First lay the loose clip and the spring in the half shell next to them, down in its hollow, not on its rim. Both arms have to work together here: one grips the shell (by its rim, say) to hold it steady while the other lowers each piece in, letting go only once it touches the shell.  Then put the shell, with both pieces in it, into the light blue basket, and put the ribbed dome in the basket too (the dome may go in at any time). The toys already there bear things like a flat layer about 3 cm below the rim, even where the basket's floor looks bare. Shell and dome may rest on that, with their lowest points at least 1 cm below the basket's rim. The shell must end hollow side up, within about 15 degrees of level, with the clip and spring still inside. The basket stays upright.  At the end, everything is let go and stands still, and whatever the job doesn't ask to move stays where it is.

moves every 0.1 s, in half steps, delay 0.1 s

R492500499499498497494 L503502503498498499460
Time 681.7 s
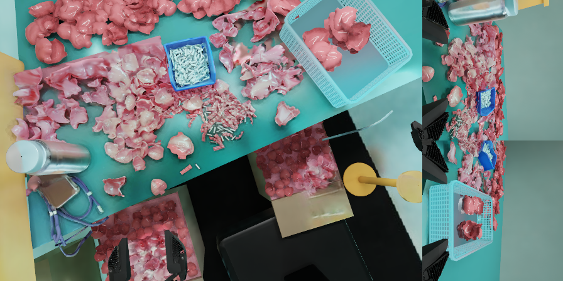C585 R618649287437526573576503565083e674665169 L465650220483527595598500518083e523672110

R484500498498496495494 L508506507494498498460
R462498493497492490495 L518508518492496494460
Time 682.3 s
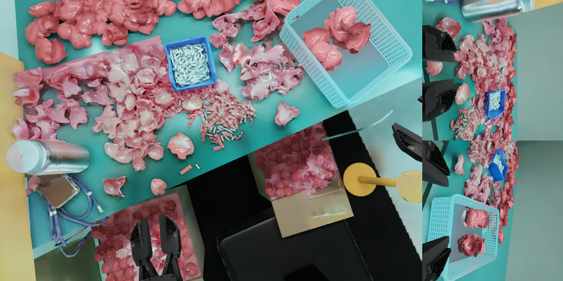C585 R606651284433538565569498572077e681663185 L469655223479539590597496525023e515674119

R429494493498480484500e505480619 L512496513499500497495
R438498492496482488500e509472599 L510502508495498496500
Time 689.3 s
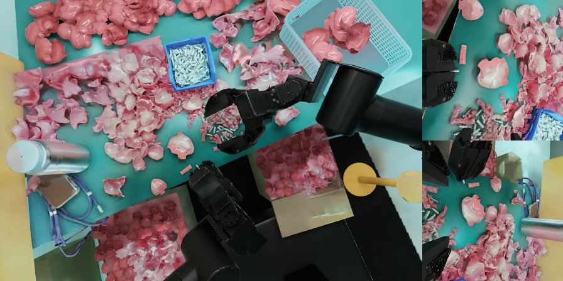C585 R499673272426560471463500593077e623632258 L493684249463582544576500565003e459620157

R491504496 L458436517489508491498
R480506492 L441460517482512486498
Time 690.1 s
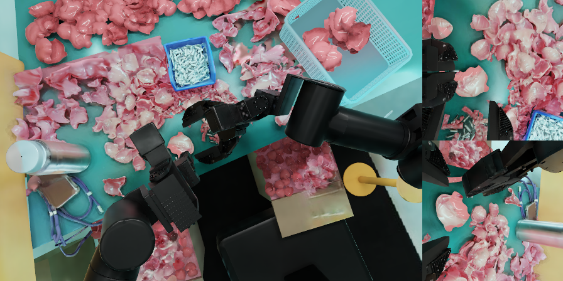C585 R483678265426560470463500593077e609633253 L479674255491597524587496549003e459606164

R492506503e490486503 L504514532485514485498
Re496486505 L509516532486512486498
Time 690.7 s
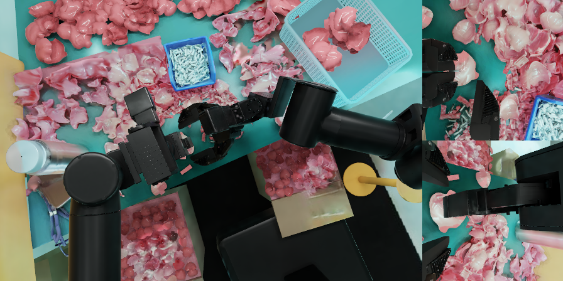C585 R481679265426560470463500593077e607631253 L481677264510599510592487538003e469606186

L504508510497502497498
L504506506
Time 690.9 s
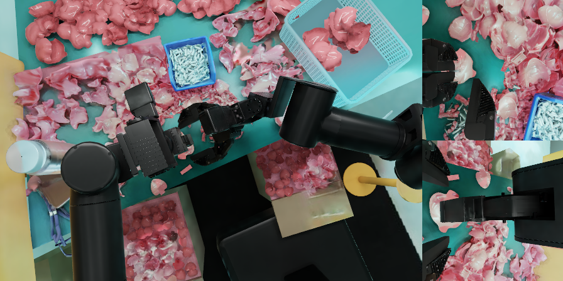C585 R481679265426560470463500593077e607631253 L482678265512599508592486537003e472606190

Re500488504 L500504500
Re498488504 Le506492507
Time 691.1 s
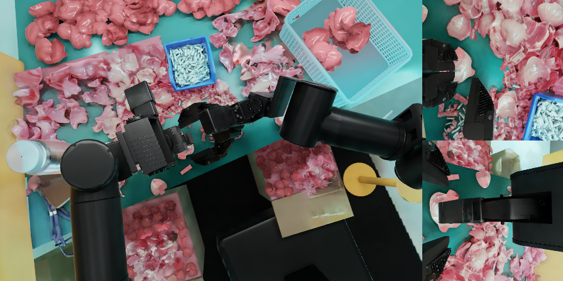C585 R481678265426560470463500593077e607631253 L482678265512599508592486537003e473606191

R501502503 Le506492507
hold
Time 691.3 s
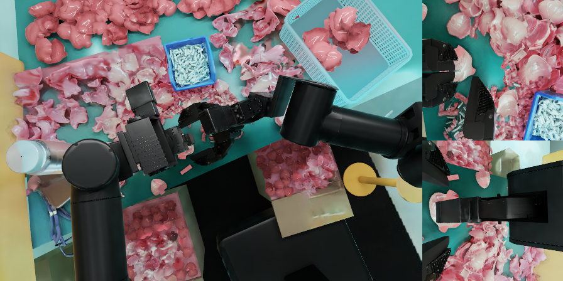C585 R481678265426560471463500593077e607630254 L482679265513599508592485537003e473605191

hold
hold
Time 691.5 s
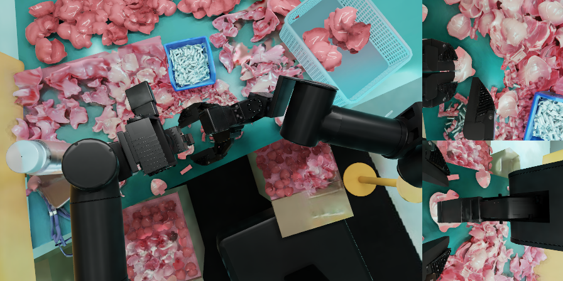C585 R481678265426560471463500593077e607630254 L482679265512599508592486537003e473605191

hold
R496510498
R491520496
R486530492
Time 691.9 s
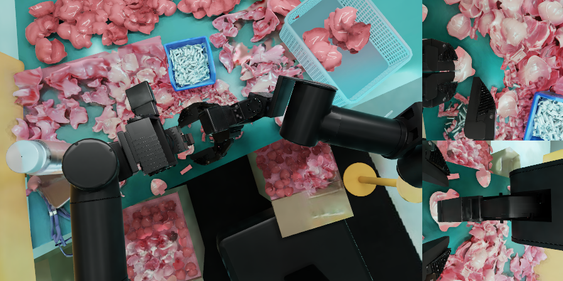C585 R481679265426560471463500593077e607630254 L482679265512599508592486537003e473605191

R482534491
R487526495
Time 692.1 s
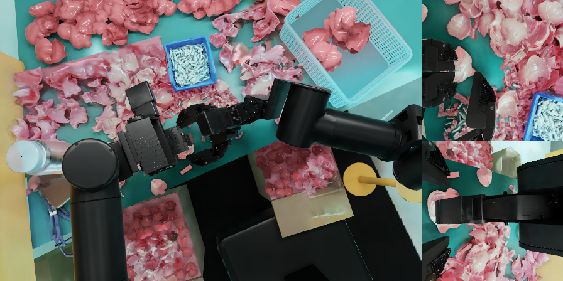C585 R479682264426560471463499593077e605631252 L482679265512599508592486537003e473605191

R491518496
R496508498498498499478
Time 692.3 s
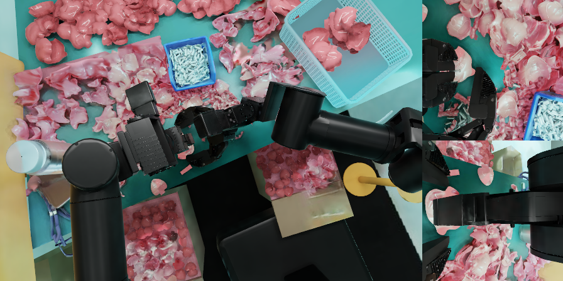C585 R478684264426560471463500593077e603632251 L482679265512599508592486537003e473605191

R498504495498498499478
R500502500500500500482
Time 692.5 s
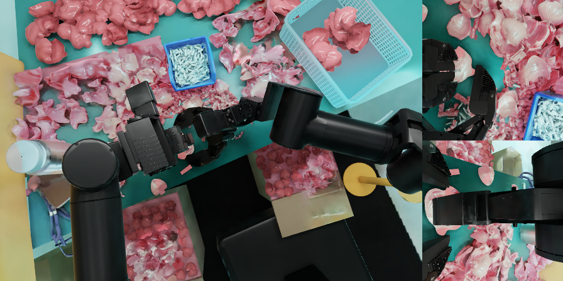C585 R478685264426560470463500593069e603632251 L482679265512599508592486537003e473605191

R499500497500500500491
R499500497500500500491
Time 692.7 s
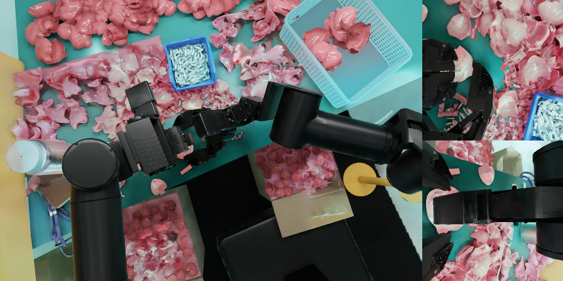C585 R478685264426560470463500593065e603632251 L482679265512599508592486537003e473605191

R501500498500500500491
R499500497
hold
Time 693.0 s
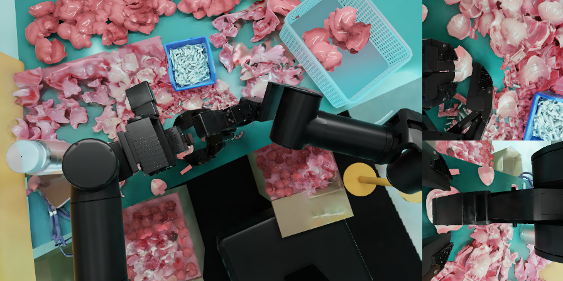C585 R478685264426560470463500593065e603632251 L482679265512599508592486537003e473605191

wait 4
L499506502
L497510501
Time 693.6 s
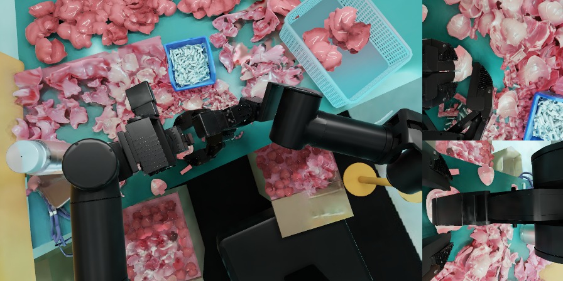C585 R478685263426560470463500593065e603632251 L482679265512599508592486537003e473605191

L498512499
L501512498
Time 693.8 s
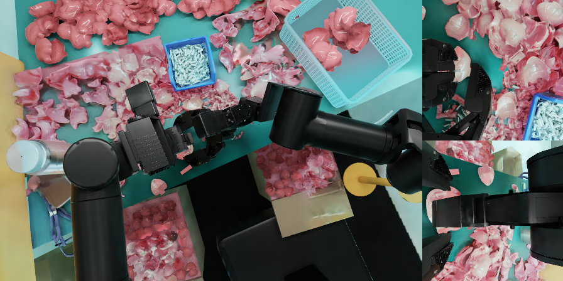C585 R478685263426560470463500593065e602632251 L481680266512599508592486537003e473605191

L500512500
L500512500e508500507
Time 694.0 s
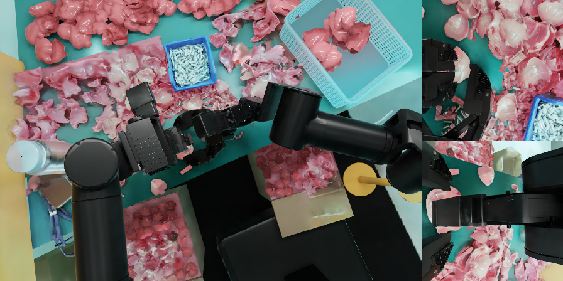C585 R478685263426560470463500593065e602632251 L481681266512599508592486537003e473606191

L500512500
L496512498
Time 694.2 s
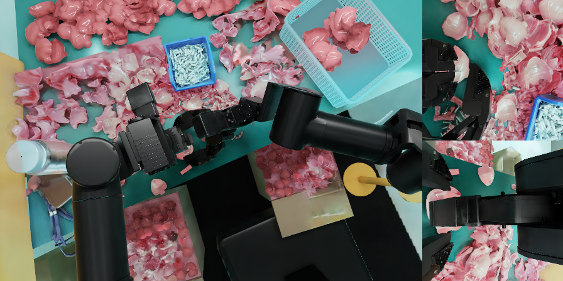C585 R478685263426560470463500593065e602632251 L481682266512599508592486537003e473606191

L498510499
L501510498
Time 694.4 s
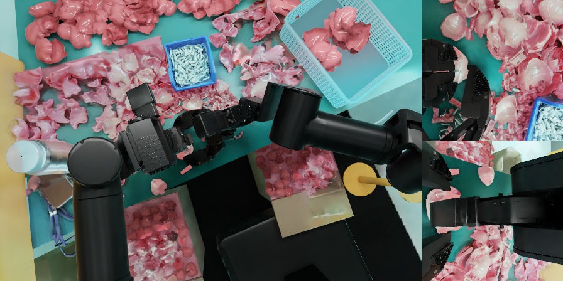C585 R478685263426560470463500593065e602632251 L481683266512599508592486537003e473606191

L500510500
L500508500e506500507
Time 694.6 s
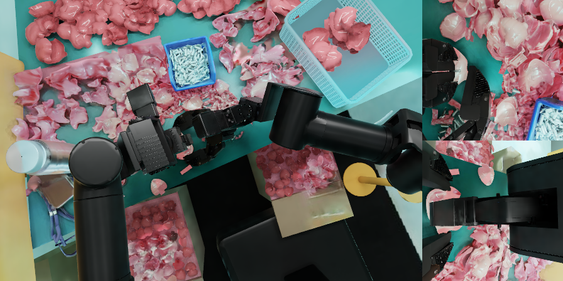C585 R478685263426560470463500593065e602632251 L481684266512599508592486537003e474606191

L503508499
L500500500
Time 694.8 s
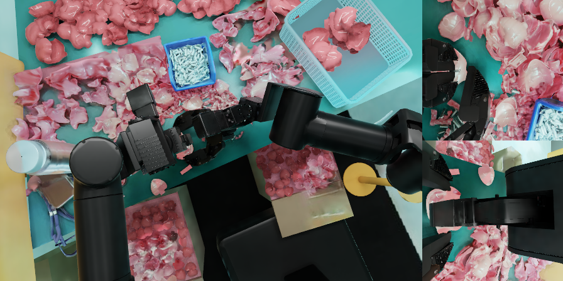C585 R478685263426560470463500593065e602632251 L480684266512599508592486537003e474606192

hold
hold
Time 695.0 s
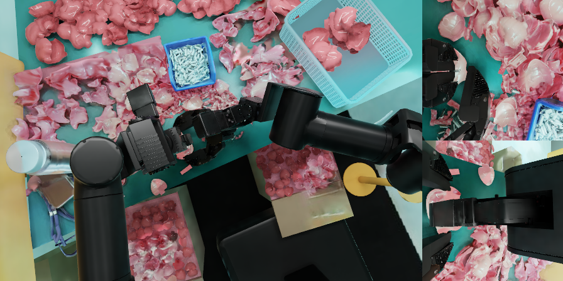C585 R478685263426560470463500593065e602632251 L480684266512599508592486537003e474606192

hold
hold
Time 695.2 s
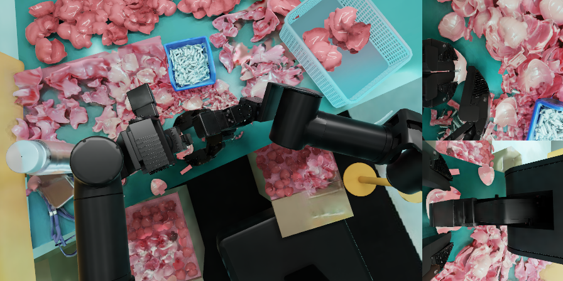C585 R478685263426560470463500593065e602632251 L480684266512599508592486537003e474606192

L500502500
hold
L500502500500500500514
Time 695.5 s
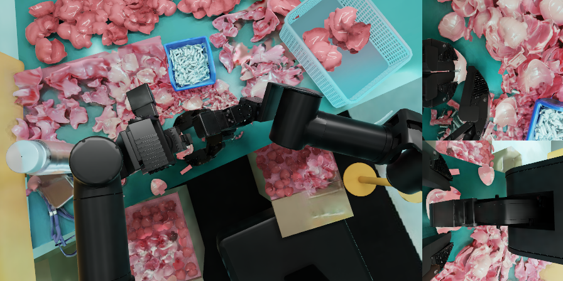C585 R478685263426560470463500593065e602632251 L480684266512599508592486537003e474606192

L500502500500500500507
hold
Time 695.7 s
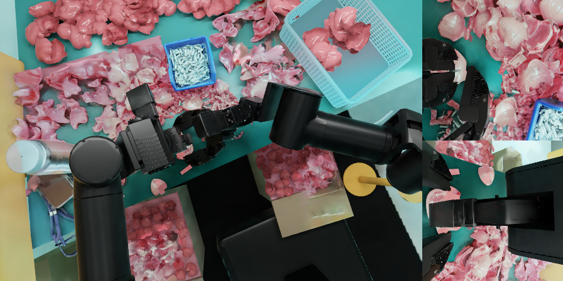C585 R478685263426560470463500593065e602632251 L481684266512599508592486537006e474606192

hold
hold
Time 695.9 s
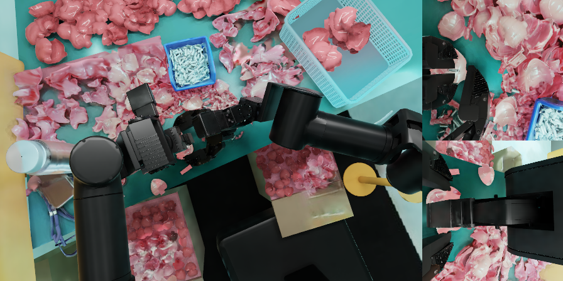C585 R478685263426560470463500593065e602632251 L481684266512599508592486537008e474606192

hold
L501490498
L501478498
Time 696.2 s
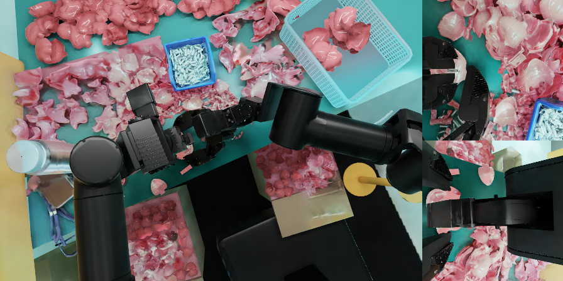C585 R478685263426560470463500593065e602632251 L481684266512599508592486537008e474606192

L499452497507506499500
L498436495514512497500
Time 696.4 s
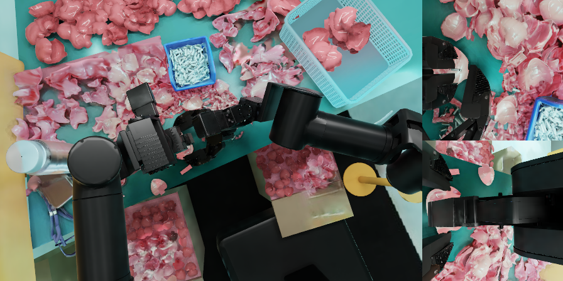C585 R478685263426560470463500593065e602632251 L481681265512599508592486536008e473605191

R505498504 L497454490524520495514
R508494507e505484509 L499480487531524493514
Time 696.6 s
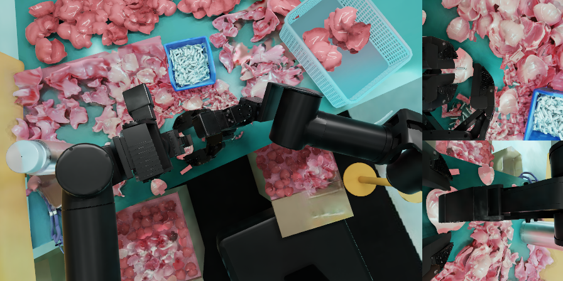C585 R478685263426560470463500593065e603632251 L481676265514598513594482530009e470603187

R508498512e505484509 L497496481531524493510
R509508519 L501496483531526493500
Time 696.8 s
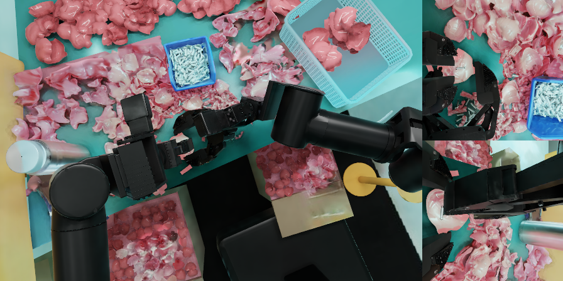C585 R478684264426559470463501593065e603631252 L480675263518596523596478519018e465605179

R508510512 L502496484530526495500e467514424
R506506507 L501496483529524499500e470508421
